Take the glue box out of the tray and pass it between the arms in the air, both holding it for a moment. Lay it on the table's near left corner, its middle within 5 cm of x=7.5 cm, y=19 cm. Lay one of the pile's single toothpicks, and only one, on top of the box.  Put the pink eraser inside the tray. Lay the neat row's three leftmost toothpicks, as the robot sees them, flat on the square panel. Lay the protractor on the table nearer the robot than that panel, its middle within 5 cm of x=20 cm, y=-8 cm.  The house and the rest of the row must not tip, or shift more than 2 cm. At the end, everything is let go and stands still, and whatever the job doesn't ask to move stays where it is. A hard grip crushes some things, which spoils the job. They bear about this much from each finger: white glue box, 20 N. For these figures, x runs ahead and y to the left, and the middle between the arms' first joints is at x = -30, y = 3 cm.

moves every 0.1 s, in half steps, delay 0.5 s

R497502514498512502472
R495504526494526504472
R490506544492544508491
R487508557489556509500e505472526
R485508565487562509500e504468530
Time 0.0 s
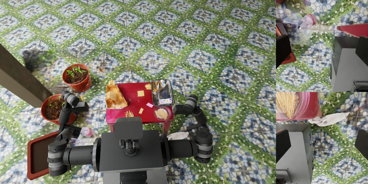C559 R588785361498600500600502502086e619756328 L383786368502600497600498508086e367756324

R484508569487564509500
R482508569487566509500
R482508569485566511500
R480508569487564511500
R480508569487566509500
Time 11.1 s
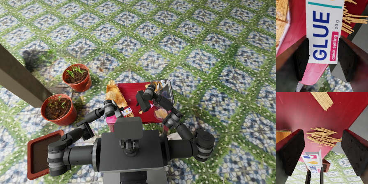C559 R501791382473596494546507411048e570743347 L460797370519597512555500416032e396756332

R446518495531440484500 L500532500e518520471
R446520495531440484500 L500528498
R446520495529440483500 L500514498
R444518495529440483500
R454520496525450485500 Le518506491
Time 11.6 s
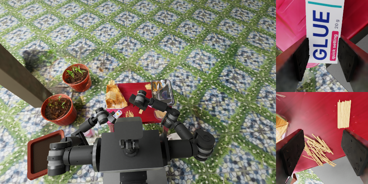C559 R494797385489599513591516461048e562738346 L444810365515597517575500434032e387769317

R464524496521458489500 Le523508487
R480530499512478495500
R494538500
R498522500
R498504498
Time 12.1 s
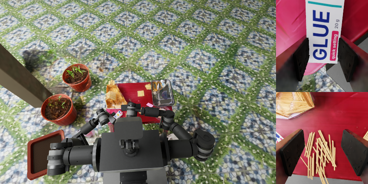C559 R480802384490594534598504518048e553737343 L444813365515597517575500434032e389771313

R500500500
hold
hold
hold
hold
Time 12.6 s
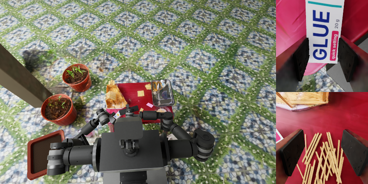C559 R477808384489592538596500528048e552739341 L444813365515597517576500435032e390772312

R502508500506506500460 L500500500500500500512
R506514500512512503460 L500500500500500500512
R506514500510510503484
R504512500508508502500
R502510500504506500500 L498478500e518498503
R500510500 L498458500e525494511
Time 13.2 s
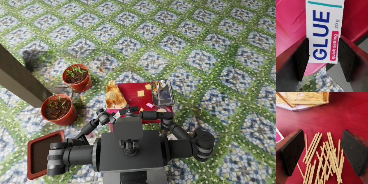C559 R477808384489592539596500527036e552739341 L444813365515597517576500434036e391772312

R500506500 L468448502498494502500
R500502500 L436444505496486504500
R500500500 L412452503494482504500
L398462505492478506500
L404468505490480507500
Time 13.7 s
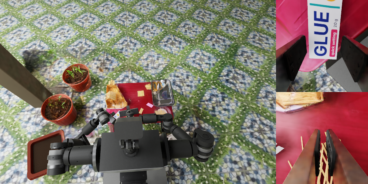C559 R478811384491588546598500519006e552742339 L444810365515598516575500434044e392772312

L414472503488482507500
L438480503492486506500
L462486502494492504500
L482494501e482490509
L496498500e484496503
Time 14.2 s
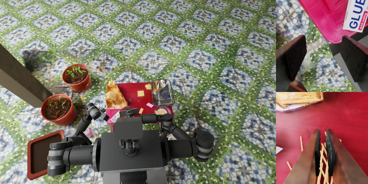C559 R478812384491588546598500519006e552742339 L423798366508599513585500447044e389769317

hold
hold
hold
R500502500
R502504498
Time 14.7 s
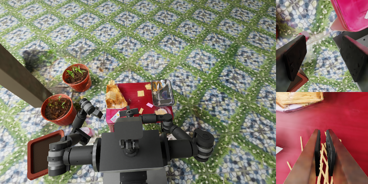C559 R478812384491588546598500519006e552742339 L411794366503600507589500454044e385765321

hold
R500504500502500502500
R500504500
R500504500
R500504500
R500504500
R500504500
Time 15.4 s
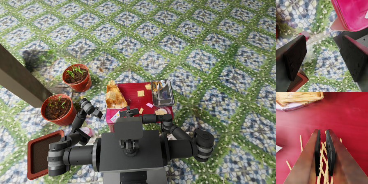C559 R478812384491588546598500519006e552742339 L411794366503600507589500454044e384765321

R500504500
R500506500
R500504500
R500500500
hold
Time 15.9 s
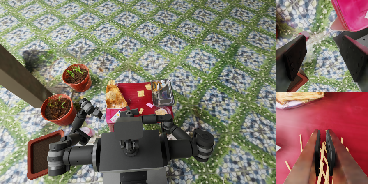C559 R478813384490588546598500519006e552743339 L411794366503600507589500454044e384765321

R500500500
R502498498
R502498498
hold
hold
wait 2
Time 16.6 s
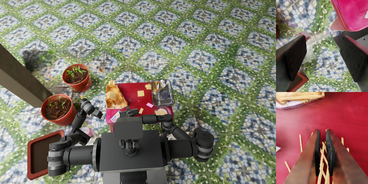C559 R478814384490588547598500520006e552743338 L411794366503600507589500454044e384765321

hold
hold
R500500500500500500495
R500500500500500500495
hold
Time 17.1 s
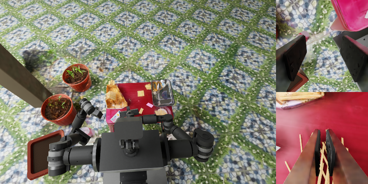C559 R478814384490588547598500519006e552743339 L411794366503600507589500454044e384765321

hold
hold
R500500500500500500506
hold
hold
hold
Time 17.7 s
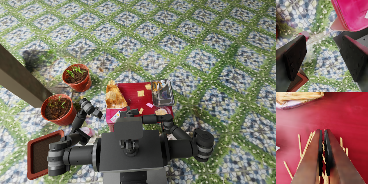C559 R478814384490588547598500519002e553743339 L411794366503600507589500454044e384765321

R500488500
R500476498
R495456490
R491440482
R445456483501500524500
R401478487499502548500
R394492490497502550500
R398500493498502544500
R426510494498502532500
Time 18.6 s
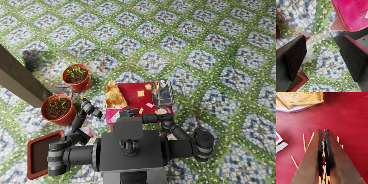C559 R478805381491588546598500519002e553742339 L411794366503600507589500454044e384765321

R454516496499500522500
R478522499501500510500
R494528500
R498516500
Re502492508
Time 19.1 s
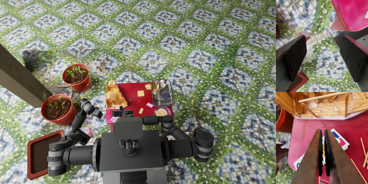C559 R452803379457578546590540517002e553746337 L411794366503600507589500454044e384765321

Re501490510
hold
hold
hold
R508480494500500500539
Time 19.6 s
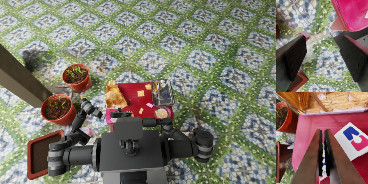C559 R449807379454576546589543516002e552748334 L411794366503600507589500454044e384765321

R517460489500500500539
R540470500490522503517
R563484515482546505500
R575494522478556505500
R579498526476560507500
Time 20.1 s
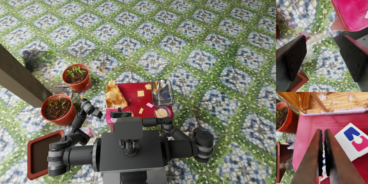C559 R449806378454576546588543517013e552747335 L411794366503600507589500454044e384765321

R581500528476562509500e511494513
R581500526476562509500e511488517
R583500526476562507500
R581500526474562507500
R581500524474562507500
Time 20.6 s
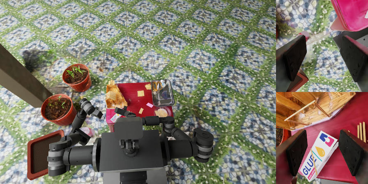C559 R467801382470582549584547473040e556748337 L411794366503600507589500454044e384765321

R581500524476562507500
R581500526476562507500e519478525
R581498526476562507500e525474529
R583498528476562507500
R581498526476562509500
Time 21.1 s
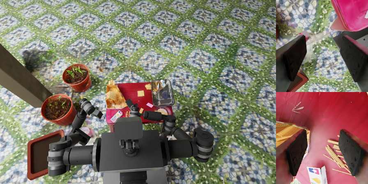C559 R489801389491592539546538420040e559746340 L411794366503600507589500454044e384765321

R579498526476564509500
R579498526474564509500
R565512521480550505500
R551526517484540503500
R526532509492520504500
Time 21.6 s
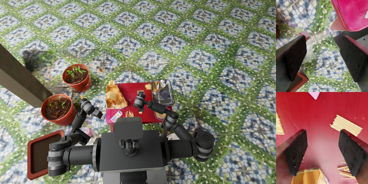C559 R509801396501598520495520402040e563742345 L411794366503600507589500454044e384765321

R506534504
R500520500
R500504500e506494504
Re506492506
hold
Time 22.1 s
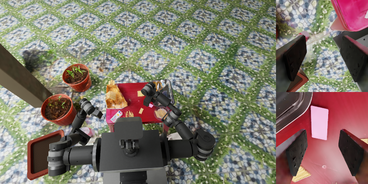C559 R527805401500600500449500414040e567738349 L411794366503600507589500454044e384765321

hold
hold
hold
hold
hold
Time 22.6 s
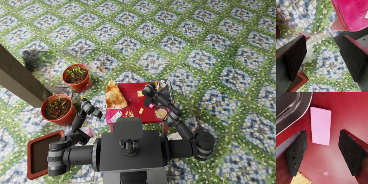C559 R527809401500600499449499414040e568739349 L411794366503600507589500454044e384765321

hold
R504512502
R506524504500502500500
R504526502
R500526500
R498520500
R500512500
R500506500
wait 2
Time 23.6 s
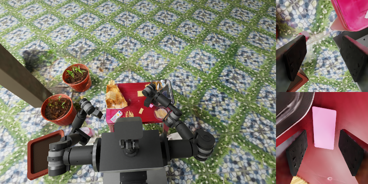C559 R528814402500600500447500415040e568739348 L411794366503600507589500454044e384765321

hold
R500500500500500500495
R502500500500500500495
R500500500500500500494
R500500500500500500494
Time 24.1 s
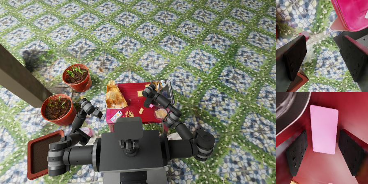C559 R528815402500600500447500415040e567740348 L411794366503600507589500454044e384765321

R500500500500500500494
R500500500500500500494
R500500500500500500494
R500500500500500500495
R500500500500500500495
R500500500500500500507
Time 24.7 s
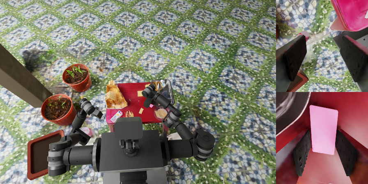C559 R528816402500600500447500415031e567740348 L411794366503600507589500454044e384765321

hold
hold
hold
R496484498
R492468496
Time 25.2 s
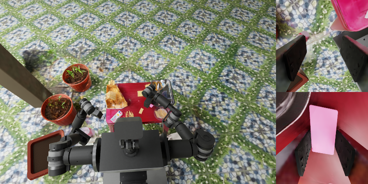C559 R528816402500600500447500415030e567740348 L411794366503600507589500454044e384765321

R504440500
R520418505
R565446517500494500500
R605480530502488500500
R618496532500490500500
R620498532500492500500
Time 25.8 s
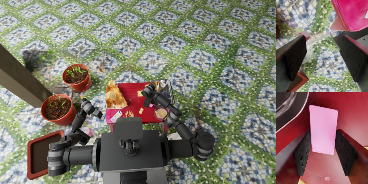C559 R527811401500600500448500415030e569739348 L411794366503600507589500454044e384765321

R597522527500494498500
R575544520500496498500
R538548508
R510546503
R500540500
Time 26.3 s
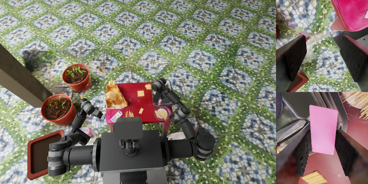C559 R549801408500600500455500411030e583738351 L411794366503600507589500454044e384765321

R500532500
R498516500e488512493
R500504500e492508496
hold
hold
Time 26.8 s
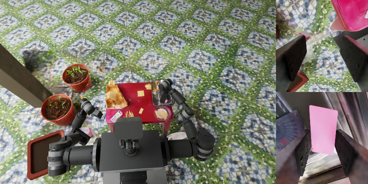C559 R562811411500600500457500410030e590740350 L411794366503600507589500454044e384765321

hold
R500500500500498500514
R500500500500498500507
hold
hold
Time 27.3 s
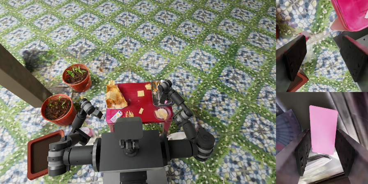C559 R562815411500600501457501410030e588742349 L411794366503600507589500454044e384765321

hold
hold
hold
R500478498
R500454500
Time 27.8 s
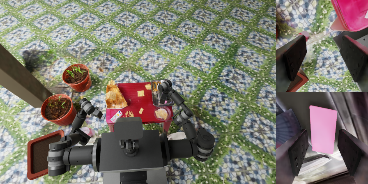C559 R562815411500600501458501409038e588742349 L411794366503600507589500454044e384765321

R486440497502490498500
R472434493502478494500
R455462488505454486500
R439490483507438482500
R431500478505434480500
R431502478505434480500e444512489
R429502480507434480500e449516485
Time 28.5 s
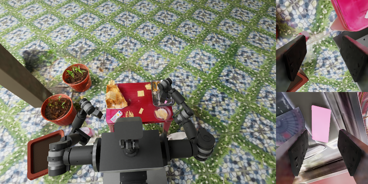C559 R560805410502600501463502407038e588740350 L411794366503600507589500454044e384765321

R429502480507434480500
R429502480507434480500
R429502480507434480500
R429502480507434480500
R429502480507434482500
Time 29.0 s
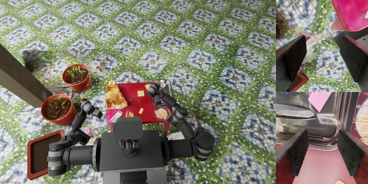C559 R541801405516598514528509405038e576740349 L411794366503600507589500454044e384765321

R443510483507444484500
R455518486505456486500
R474528491502478494500
R490536493
R498522496
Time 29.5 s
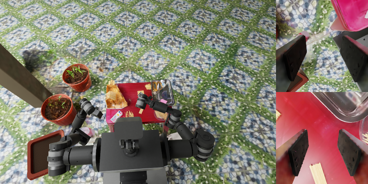C559 R522802400520593532581503442038e567742346 L411794366503600507589500454044e384765321

R500504500
hold
hold
R498512500500500498487
R498524500500502498487
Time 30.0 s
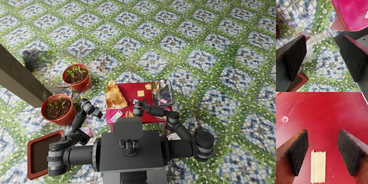C559 R515808397518591538591499460038e564744344 L411794366503600507589500454044e384765321

R498520500500502500495
R498512500
R500508500
R500508500
R500506500
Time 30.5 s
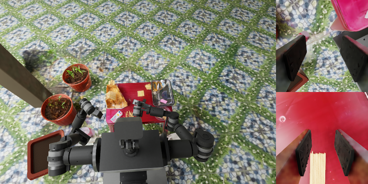C559 R515810397518591538591499459027e564744344 L411794366503600507589500454044e384765321

hold
hold
hold
hold
R500504500
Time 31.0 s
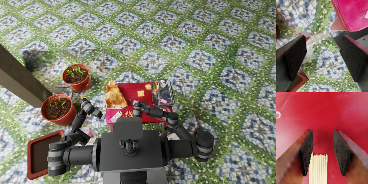C559 R515813397519591538591499459025e563745343 L411794366503600507589500454044e384765321

R498504498
R498504498
R500504500
hold
R500504500
R500504500
hold
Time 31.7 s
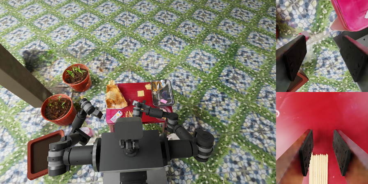C559 R514814397519591538591499459025e563745342 L411794366503600507589500454044e384765321

R500504500
R500504500
hold
hold
R500498500
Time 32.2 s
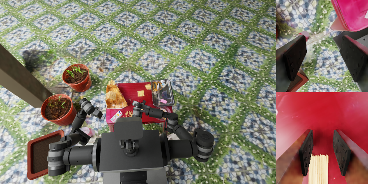C559 R514815397519591538591499459025e563745342 L411794366503600507589500454044e384765321

R500496498
hold
hold
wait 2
R500500498
R500500496
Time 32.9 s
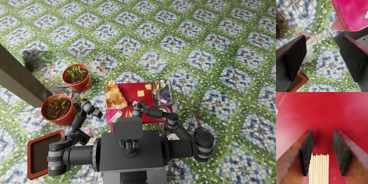C559 R514815397518591538591499459024e562746342 L411794366503600507589500454044e384765321

R500498496
R498500496
R498500496
R498500496
hold
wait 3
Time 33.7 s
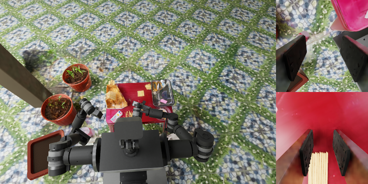C559 R514815396518591538591499459024e563746342 L411794366503600507589500454044e384765321

R498500496
R496500494
R496500492
R496500492
R496500492
R496500492
R498500496
hold
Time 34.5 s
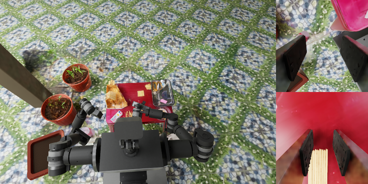C559 R514815395518591538591499458024e562746341 L411794366503600507589500454044e384765321

hold
hold
R496500494
R495500490
R495500488
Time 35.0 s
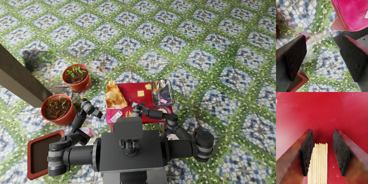C559 R513815393518591538591499458024e562747341 L411794366503600507589500454044e384765321

R495500488
R496500494
hold
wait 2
R496486496
R494472492
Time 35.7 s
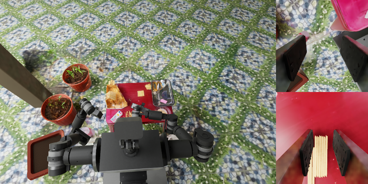C559 R512815391518591538591499459024e562747340 L411794366503600507589500454044e384765321

R475482473
R458494454500498502500
R462500458
R472504470
R485510483e490492501
R496514494e500492506
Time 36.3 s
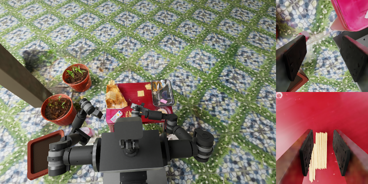C559 R510812389519591538591499458024e561746340 L411794366503600507589500454044e384765321

R500508500
hold
hold
hold
R500502502500500500492
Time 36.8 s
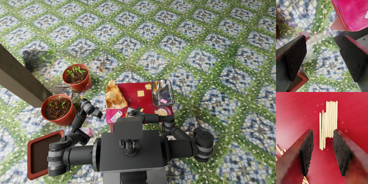C559 R503812380517591538591500460024e555746338 L411794366503600507589500454044e384765321

R500504502500500500492
R500504502
hold
R500504502
R500504502
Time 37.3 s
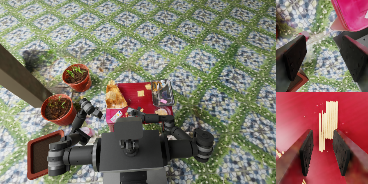C559 R503813381517591538591500459019e556746338 L411794366503600507589500454044e384765321

R500504500
R500504500
R500504500e502490508
Re501490510
R500504502
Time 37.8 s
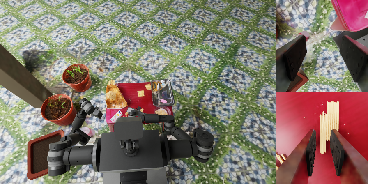C559 R503814381517591538591500459017e556746338 L411794366503600507589500454044e384765321

R500506500
R500500500
R500500500
hold
R500500500
